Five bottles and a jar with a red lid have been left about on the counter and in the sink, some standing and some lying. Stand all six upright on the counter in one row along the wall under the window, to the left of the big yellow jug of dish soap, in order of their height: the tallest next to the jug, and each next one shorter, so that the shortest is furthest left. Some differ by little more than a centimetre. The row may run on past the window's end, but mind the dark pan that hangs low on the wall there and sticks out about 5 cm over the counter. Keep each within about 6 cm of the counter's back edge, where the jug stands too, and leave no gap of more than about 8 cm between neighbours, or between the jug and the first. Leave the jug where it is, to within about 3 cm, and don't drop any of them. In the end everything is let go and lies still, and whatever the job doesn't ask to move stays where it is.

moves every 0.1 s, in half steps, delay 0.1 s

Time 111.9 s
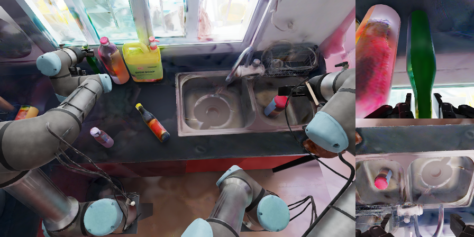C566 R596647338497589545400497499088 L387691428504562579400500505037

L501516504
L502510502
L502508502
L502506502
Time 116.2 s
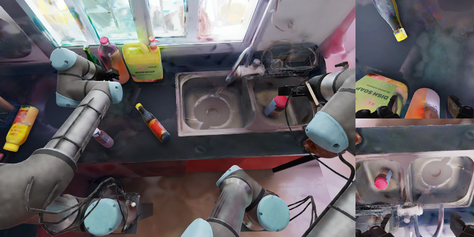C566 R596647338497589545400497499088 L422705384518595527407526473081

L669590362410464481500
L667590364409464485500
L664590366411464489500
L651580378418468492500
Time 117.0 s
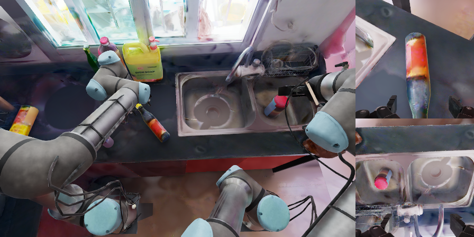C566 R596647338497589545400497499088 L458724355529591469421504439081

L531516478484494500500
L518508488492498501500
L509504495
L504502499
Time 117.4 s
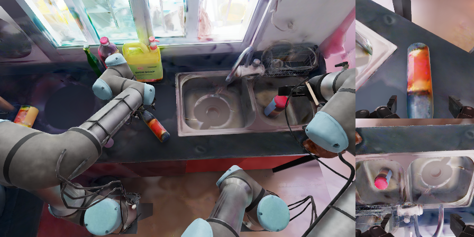C566 R596647338497589545400497499088 L461726352530588464423500437081

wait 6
L502508498
L505514495
L512534486
L518554476500498500500
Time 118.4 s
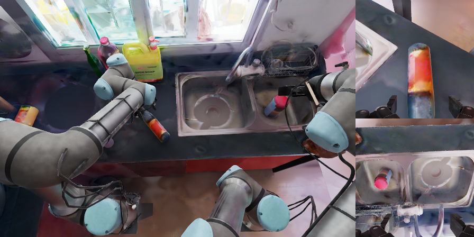C566 R596647338497589545400497499088 L462727352529588464423500437081

L525572469
L527584463
L527582465
L525576467
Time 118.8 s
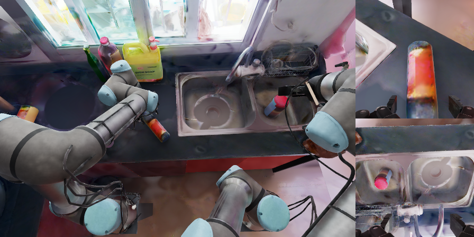C566 R596647338497589545400497499088 L465736349530588464423500436081

L520560473
L517548478
L510532483500500500460
L505518491500500500460
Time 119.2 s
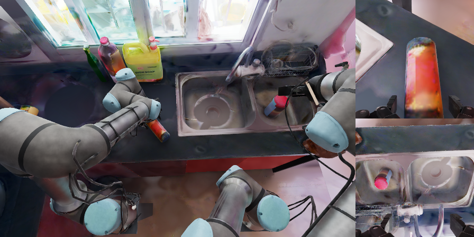C566 R596647338497589545400497499088 L467743346530588464423500436081

L503510494500500500460
L501504496
L501502496498500500460
L501502496498500500460
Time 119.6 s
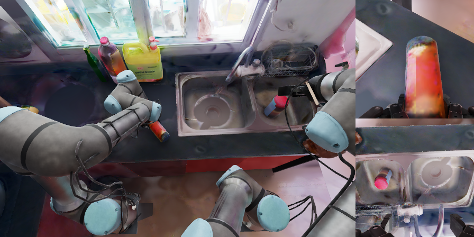C566 R596647338497589545400497499088 L468744346530589464423500436052

L501502496498500500460
L501502496498500500460
L500502498500500500460
hold
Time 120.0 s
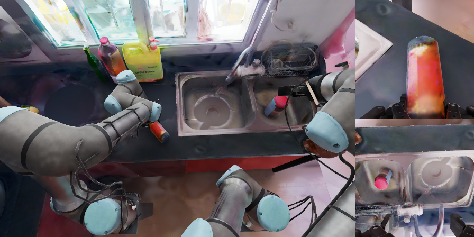C566 R596647338497589545400497499088 L468744345530588464423500436052

L498492500
L496482501
L482462510506502499490
L469440520512504498490
L443424542525508495490
L421414557533510495490
L390416577547516497490
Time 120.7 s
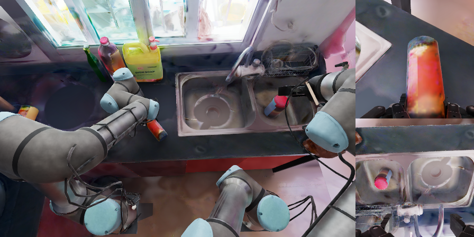C566 R596647338497589545400497499088 L463737348530590468422504438052

L368418592557520498490
L352426604566522503490
L341434611574524506490
L337442612575526511490
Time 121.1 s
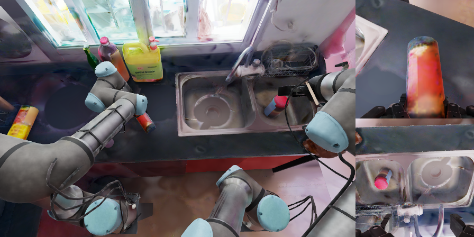C566 R596647338497589545400497499088 L447728359528595488417518447052

L332446614577526515490
L332450614576526519490
L332452614576526521490
L333454612576526523490
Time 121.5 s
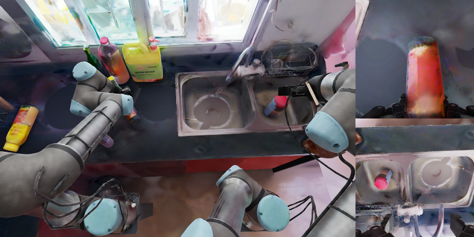C566 R596647338497589545400497499088 L428723373523596516411527464052

L333454612575524525490
L333456610573524527490
L333456610573522528490
L335456608572520530490
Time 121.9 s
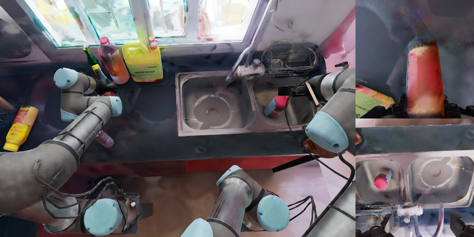C566 R596647338497589545400497499088 L408718386517589542405527482052

L335456608570520532490
L337456608570518534490
L337458608568516534490
L341472607566514534490
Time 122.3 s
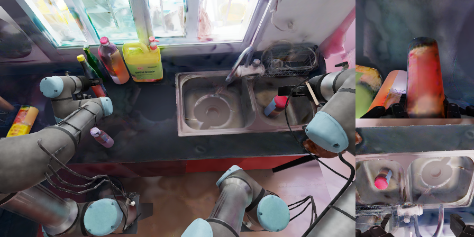C566 R596647338497589545400497499088 L389714399511575565402517496052

L344486605564512531490
L364504592557508526490
L384520578551506521490
L413526558538502516490
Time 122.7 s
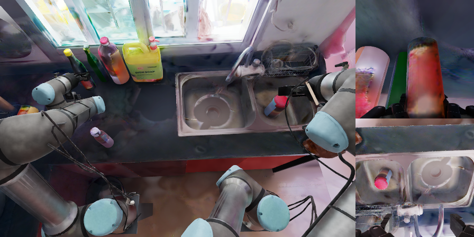C566 R596647338497589545400497499088 L371713411506558581400505504052

L438526542529502510490
L462518525519500507490
L478510515512500504490
L489502508508500503490
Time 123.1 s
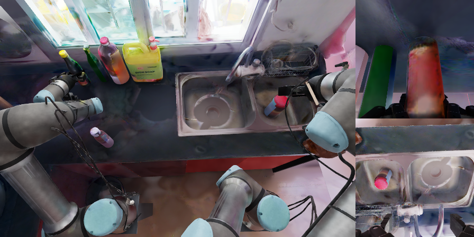C566 R596647338497589545400497499088 L364717416504549587400501504052

L493496505
L495494503
L498492502
L498494502
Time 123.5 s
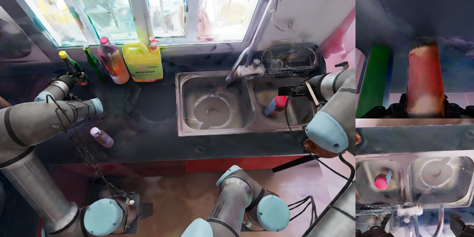C566 R596647338497589545400497499088 L363717416504547588400500504052

L498494502
hold
hold
hold
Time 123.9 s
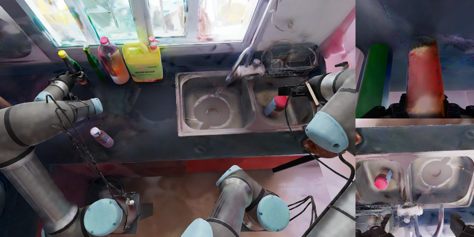C566 R596647338497589545400497499088 L363717417504547588400500504052

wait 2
L503502507
L502502512
L506502531498500498490
L507506548
L508514560496500497490
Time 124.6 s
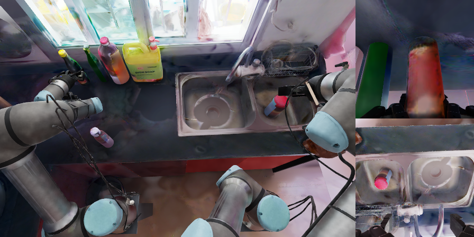C566 R596647338497589545400497499087 L363717419504547588400500505052

L509520566
L507526553
L507530539496500497490
L505530525
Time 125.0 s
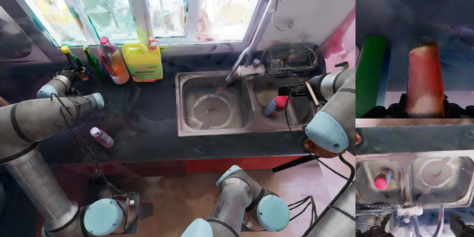C566 R596647338497589545400497499087 L364719426505548588400501505052

L502528514
L501520508
L501514504
L502508502
